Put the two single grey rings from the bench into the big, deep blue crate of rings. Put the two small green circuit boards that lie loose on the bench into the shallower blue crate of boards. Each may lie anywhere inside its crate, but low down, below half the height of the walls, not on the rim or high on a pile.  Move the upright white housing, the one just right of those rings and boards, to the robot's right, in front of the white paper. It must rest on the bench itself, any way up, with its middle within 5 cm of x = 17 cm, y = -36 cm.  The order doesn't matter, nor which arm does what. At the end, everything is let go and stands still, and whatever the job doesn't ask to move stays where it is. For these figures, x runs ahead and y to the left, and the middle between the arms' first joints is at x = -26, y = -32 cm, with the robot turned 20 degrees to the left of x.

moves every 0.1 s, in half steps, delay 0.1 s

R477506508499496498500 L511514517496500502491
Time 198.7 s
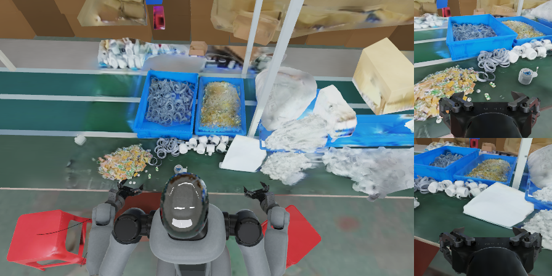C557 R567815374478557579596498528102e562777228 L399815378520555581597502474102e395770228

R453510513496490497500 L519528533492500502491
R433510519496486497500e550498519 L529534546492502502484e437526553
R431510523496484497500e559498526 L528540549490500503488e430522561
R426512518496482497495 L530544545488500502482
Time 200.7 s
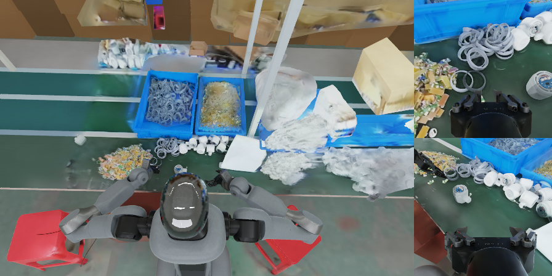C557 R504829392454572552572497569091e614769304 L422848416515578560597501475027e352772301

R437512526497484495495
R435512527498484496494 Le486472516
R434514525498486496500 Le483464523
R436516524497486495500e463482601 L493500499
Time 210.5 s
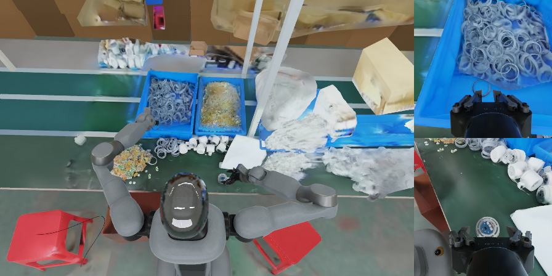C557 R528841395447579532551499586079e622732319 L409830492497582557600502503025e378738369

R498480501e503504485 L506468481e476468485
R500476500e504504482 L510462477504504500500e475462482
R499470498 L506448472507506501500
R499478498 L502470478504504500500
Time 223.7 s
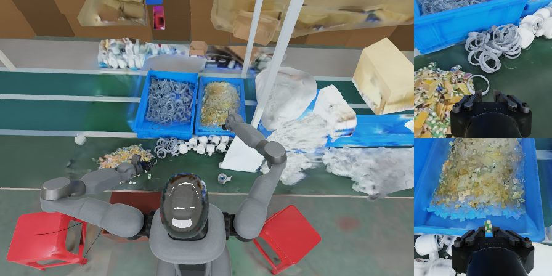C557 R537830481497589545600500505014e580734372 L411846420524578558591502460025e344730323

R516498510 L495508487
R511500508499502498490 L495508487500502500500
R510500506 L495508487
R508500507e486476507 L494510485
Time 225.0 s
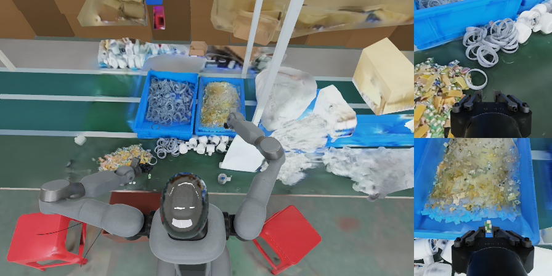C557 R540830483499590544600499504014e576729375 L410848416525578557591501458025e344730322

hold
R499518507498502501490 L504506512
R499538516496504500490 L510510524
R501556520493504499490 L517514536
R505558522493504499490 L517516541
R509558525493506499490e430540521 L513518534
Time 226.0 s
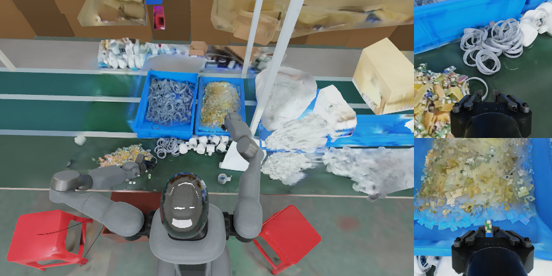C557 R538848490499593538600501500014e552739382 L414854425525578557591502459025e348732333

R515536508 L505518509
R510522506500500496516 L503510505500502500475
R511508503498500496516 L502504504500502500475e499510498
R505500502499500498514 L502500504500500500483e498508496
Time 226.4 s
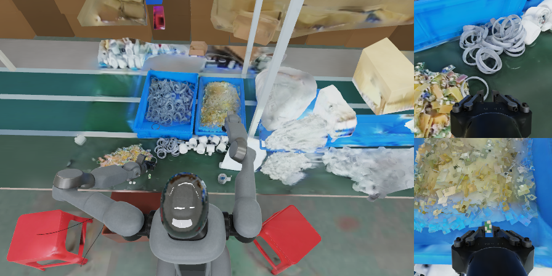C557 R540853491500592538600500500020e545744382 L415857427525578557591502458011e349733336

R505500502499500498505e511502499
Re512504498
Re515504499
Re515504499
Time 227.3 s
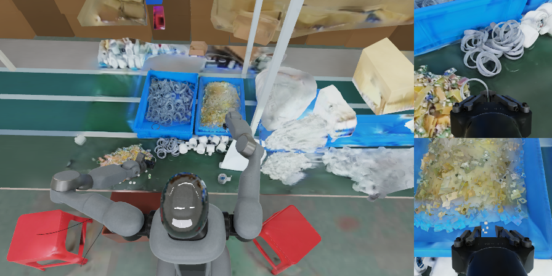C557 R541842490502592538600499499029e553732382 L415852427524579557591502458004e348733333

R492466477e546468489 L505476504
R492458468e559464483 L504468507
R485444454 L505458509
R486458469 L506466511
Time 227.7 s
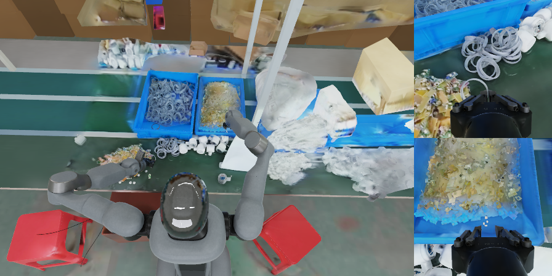C557 R540833484502593538600498499029e562723380 L415847427524579557591502458004e347731331

R489484488 L505486504
R497506495
R501504497
R501504497
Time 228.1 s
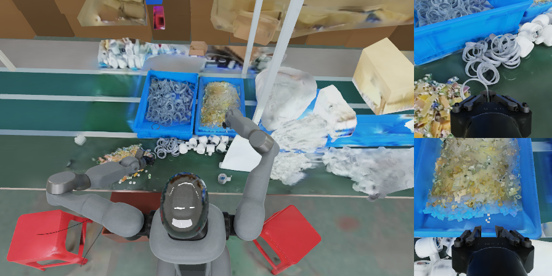C557 R538829481501593538600499500029e566717378 L416844428525578557591502458004e347730330

R501504497
R501504497
R501504497
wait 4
R479500486503492501500 L511488517500494500496
R459500474505482504500 L523476535500488500496
R441500461504476507500 L539462552502488499496
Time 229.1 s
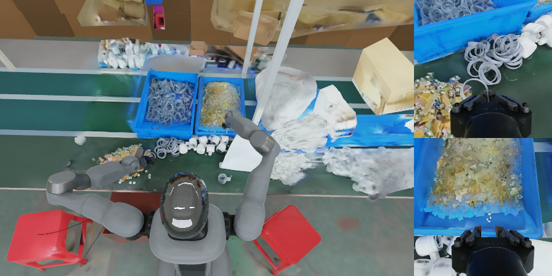C557 R536830480499592539600500503029e567717378 L416843430522579557592502462004e347730331

R442500458503476505500 L540458556502486499496
R439500457505476504500 L536460556503484501496
R438498458505476506500 L537460557503484501496
R439500457504476507505 L536460556500484500496e528512544
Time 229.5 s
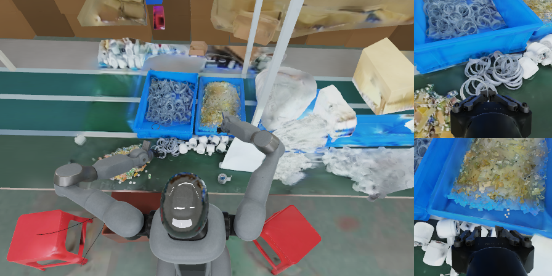C557 R526830474490591541598503518029e570713376 L422836439517578560596501471004e351730339

R441500456503476505505 L537458557500484500496e529514543
R442500458505476504500 L536462556502484499496
R440500459505474506500 L535464554502484499496
R441500456505474506500 L534464557503484501496
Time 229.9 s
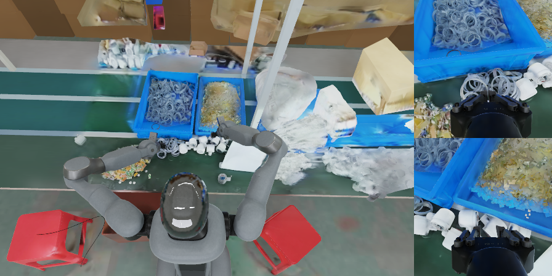C557 R512830465478588542593506537034e572711375 L429828450509579561599501484004e358732350

R442500458505476504500 L536460560503484501496
R442500458503476505500 L536466560500486500496
R440500459503476505500 L533470564500486500496
R440500459505476506500 L534478566500490500496e551516546
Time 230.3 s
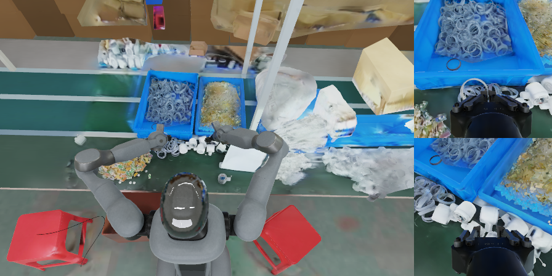C557 R501830457467586540585508553034e573710374 L436822461502579561600502495004e367732360

R438498458505476506500 L537482566498496501496e552516543
R439500457505476504505 L533492564496498500496
R439500457505474504505e501514502 L533494566496498500496
R439502457505474504505e504520503 L531502567496498500496
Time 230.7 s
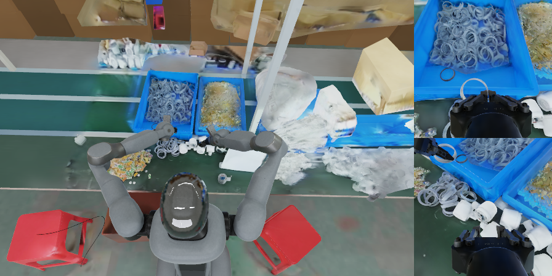C557 R489830449457583537574508567036e572711375 L444820473500581559600502498004e378733369

R439502457504478507500 L533504568497500499496
R439502457504476507500 L526518563496500500496
R438502456503474505500 L522532559
R439502457505476504500 L517548550496500500496
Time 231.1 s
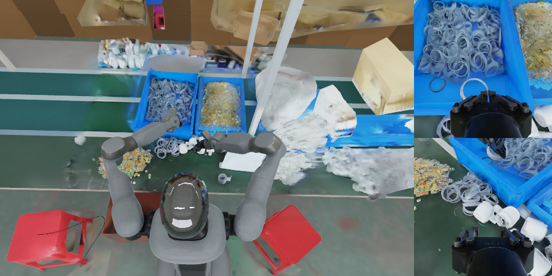C557 R477830441448579532561508579039e571714375 L451821485501582557600502496004e391735376

R439502457505476506500e492522506 L511560542
R438504456504476507500e495528507 L503566537496500502496
R439502457504476507500 L505568531496502502497e563522517
R438504460505476504505 L504568529496502500497e568522514
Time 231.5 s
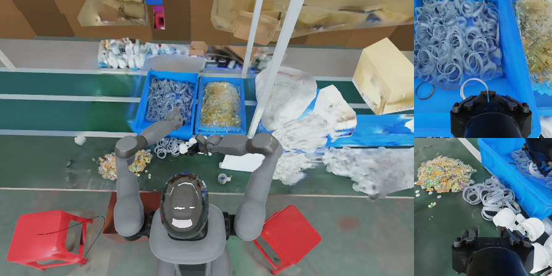C557 R465831433440576525546507589040e569717377 L455833493502584555600501495004e403740380

R438506460505476504505 L498566530496502502497
R441510461505476506505e485538510 L495562530
R442514463505476506500e489546508 L497558524
R442518463503480505500 L494548519
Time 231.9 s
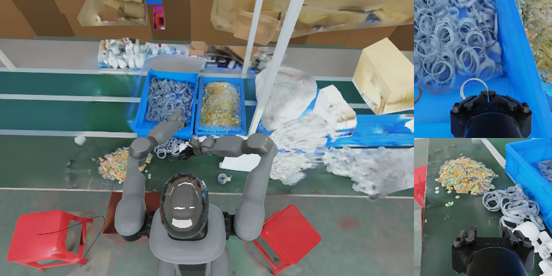C557 R453832425433573517529505596045e564721379 L457845498503585553600501492004e417746382

R441518465502484504500 L492542515
R442522463502486504500 L492524511498500501523
R444524462502486504500e480552506 L494510505498500501523
R445528463504486503500e483562502 L494498505501498502519
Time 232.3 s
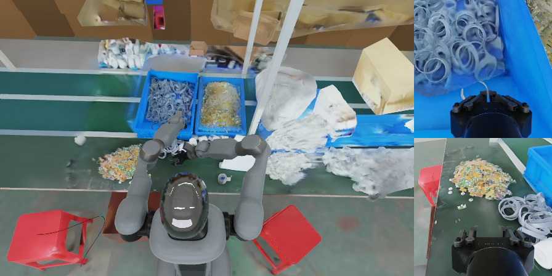C557 R442836417430571510517503598045e559728381 L456852500503585552600501492013e426751381

R444528466502488504500 L500502500500500500506
R446532465502486504500 L504476487
R446532465502486504500e469554501 L502448478
R456532471501488502500e479558495 L508428471504500498519
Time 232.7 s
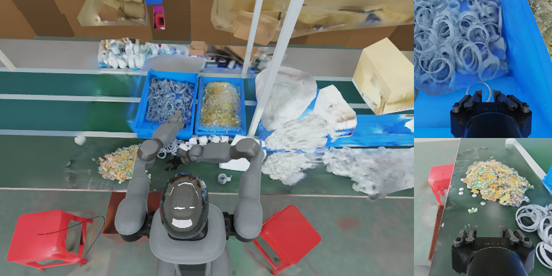C557 R431842410428569504507501600045e554737382 L453849499501585552600502494025e422749382

R459526474500492504500 L523432463508502498519
R462520479502492504500 L527442457505502497514
R464522478503492501500 L523440458505502497525
R467522479503492501500e482544491 L520438465508500498522
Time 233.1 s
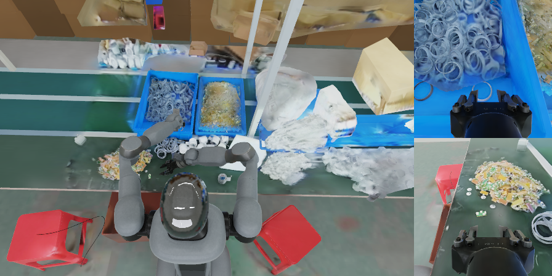C557 R424846405426567500501500600045e550745381 L453837494500583555600503496042e406741381

R472520481501492502500e490550489 L513446468508500498516
R477514487 L516462474505502497505e471468492
R488506499 L509468479504500498517e481470494
R496502500 L502472483503500501517
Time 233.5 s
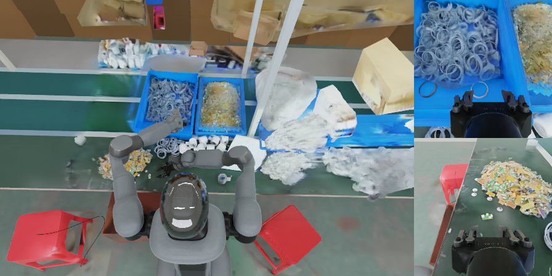C557 R418850401425566497496500600045e547753380 L455826488501580559600501497065e396734378

Re510522493 L502478486503500501513
Re511526490 L503482489
L504484491502500499500
L503486494
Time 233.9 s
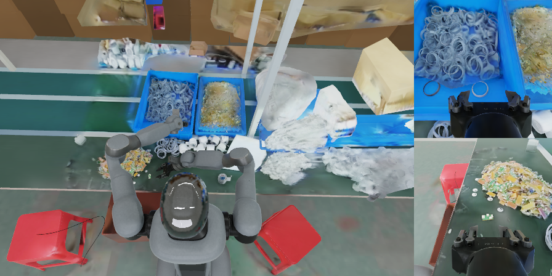C557 R418850401426567497496499600045e547755379 L455822486500580560600502497079e393731378

L502486495503498501500
Re507518492 L503486496
Re509522491 L504488495
L502488495
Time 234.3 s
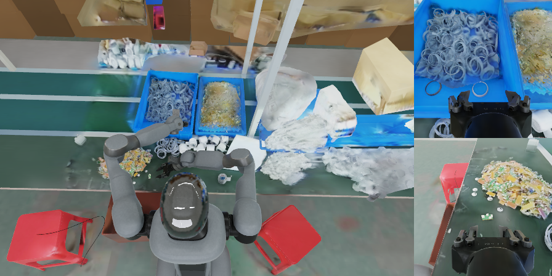C557 R418850401426567497496499600045e548757378 L455819484500579561600502498079e392730377

L501492497
L503494501
hold
hold
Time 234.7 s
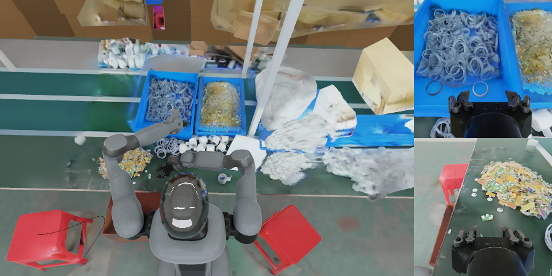C557 R418850401425567497496499600045e548759377 L455818484500579562600502498079e391730377

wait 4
R481508499
R461514498
R447518494
R448518496e456540485
R466518500e471542484
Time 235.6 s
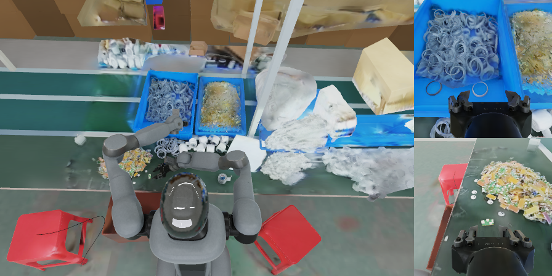C557 R411853401426567497496499600045e542762377 L455818484500579562600502498079e391730377

R477516499
R488516499
R490516498
R494510497500498500460
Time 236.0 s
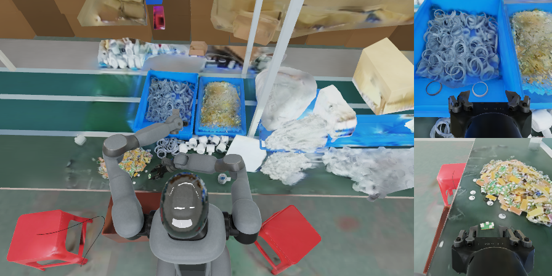C557 R407856401426567498496499600045e539767375 L455818484500579562600502498079e391730377

R495502498500500500460
R498502496500500500465
R499502498500500500472
R501502497500500500472
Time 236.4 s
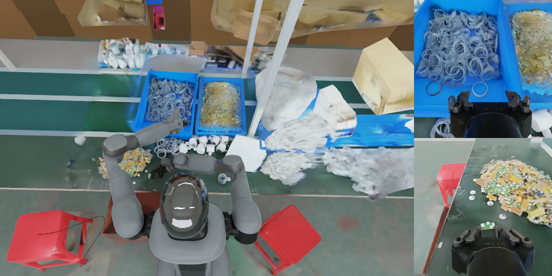C557 R406857401425566497496499600028e538768374 L455818484500579562600502498079e391730377

R501502497500500500472
R501480497
R501458497
R507438501e533490503
R516436501e543494500
R526442498
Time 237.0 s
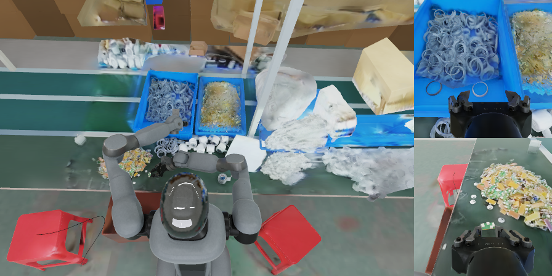C557 R408849401426567498496499600028e542766375 L455818484500579562600502498079e391730377

R529448496
R518466500
R504486498
R495496496
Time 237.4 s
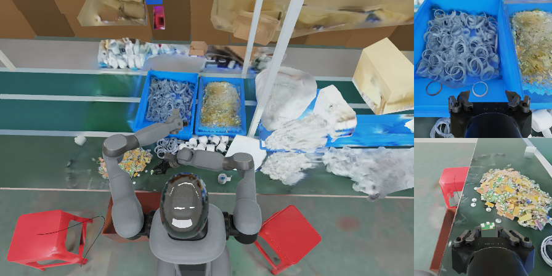C557 R413842401425567498496499600028e549764375 L455818484500579562600502498079e391730377

R496498497
R496498497
R496498497
R496498497
R496498497
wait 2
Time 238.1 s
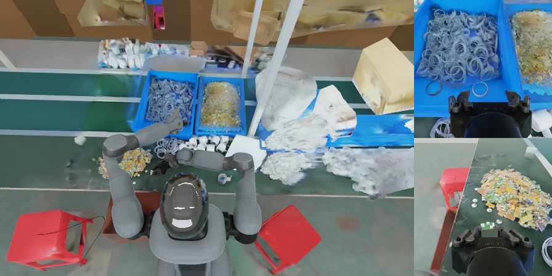C557 R413842401425566497496499600028e550764375 L455818484500579562600502498079e391730377

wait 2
R520492512499504498490
R541484526499510498490
R559478539499514498490
R561476538498514496490
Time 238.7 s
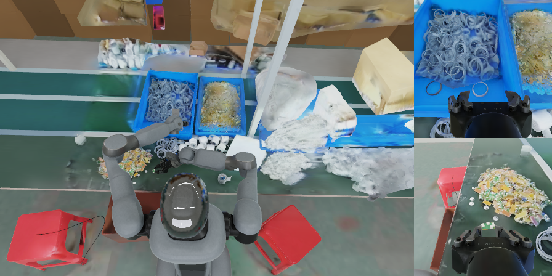C557 R418840404426567500500500600028e553762375 L455818484500579562600502498079e391730377

R557474536498512496490
R556474538499512498490
R562476540497514499490
R561478538496514497490
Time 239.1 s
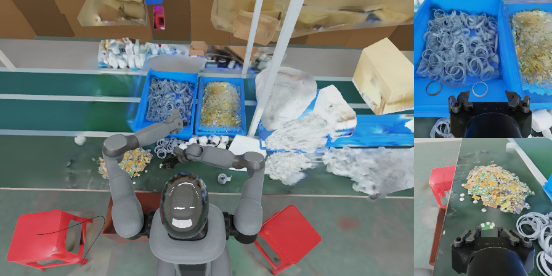C557 R428836410428569505508501600028e562760374 L455818484500579562600502498079e391730377

R558480537498514496490
R558480537499512498490
R561484538499514498490
R563486539498516496490e537468494
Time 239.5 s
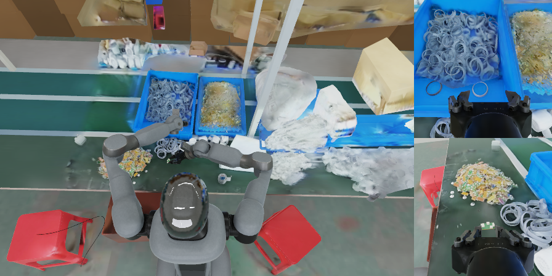C557 R439832418429570510517503598028e570757372 L455818484500579562600502498079e391730377

R562488537495520496490e536466495
R565490543497522495490
R563494539497520495490
R562494537495520496490
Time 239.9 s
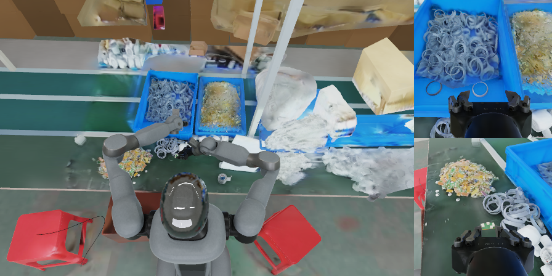C557 R452830426434572518531505595028e577752370 L455818484500579562600502498079e391730377

R563496539496522497490e529474491
R562498540498522496490e526468493
R565500538497522495490
R565500538497522495490
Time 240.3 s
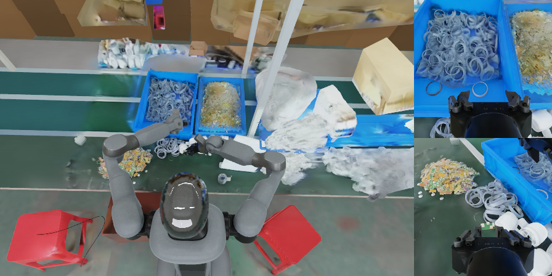C557 R464830434439575526545506589028e583748368 L455818484500579562600502498079e391730377

R562500537497522495490e520474494
R561500536495522496490e514468497
R566498540497520495490
R567500542497520495490
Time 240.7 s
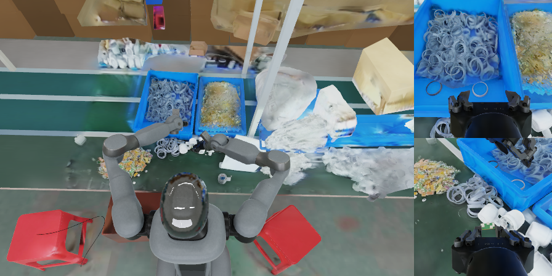C557 R477830441446578533560507580028e587744367 L455818484500579562600502498079e391730377

R567502542495522496490
R565498543495524496490e509470500
R565498543497522495490e505462502
R568498543498520492490
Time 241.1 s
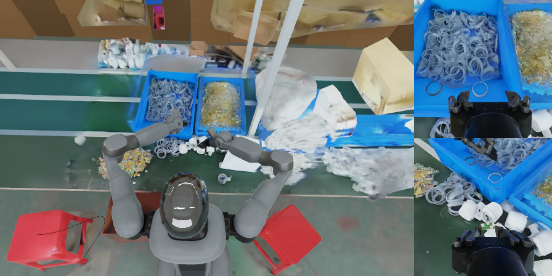C557 R488830448453580537571509570028e589741365 L455818484500579562600502498079e391730377

R570500543497524495490
R567500542497524495490
R566500540495522496490e500472504
R566500540495522496490e495464507
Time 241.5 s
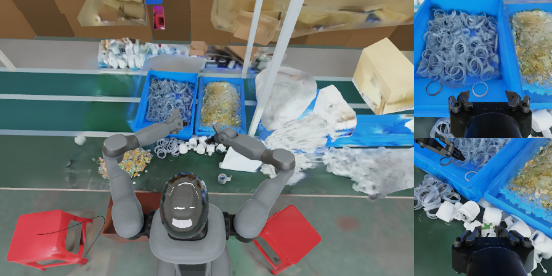C557 R501830456463583542581506559028e590738365 L455818484500579562600502498079e391730377

R569498545499522494490
R564500541497522495490
R563502539495522496490
R562498542497520495490e488472511
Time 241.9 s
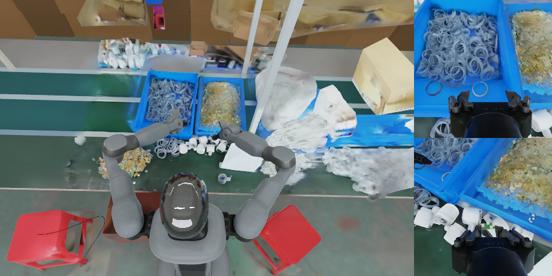C557 R515830464473585545590505543028e589733366 L455818484500579562600502498079e391730377

R562498542497522495490e482468514
R568498543496522493490
R567498542497522495490
R566500540497522495490
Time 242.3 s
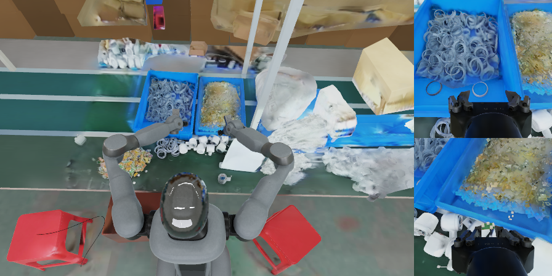C557 R525830471482587545595504531028e587730368 L455818484500579562600502498079e391730377

R566500540495522496490e476484515
R562502540495522496490e471480518
R566502544499522494490
R565508543497524495490
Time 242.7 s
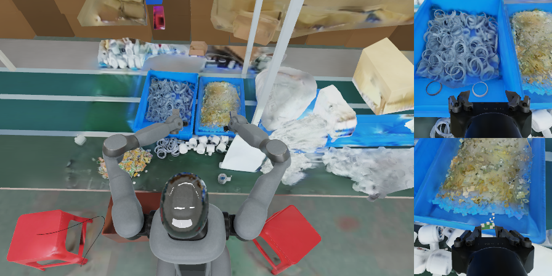C557 R539830480492589545599502514028e582728372 L455818484500579562600502498079e391730377

R553532536493520495490
R539546536492514497490e437526531
R522562529493508499490e430536530
R523566526493506495490
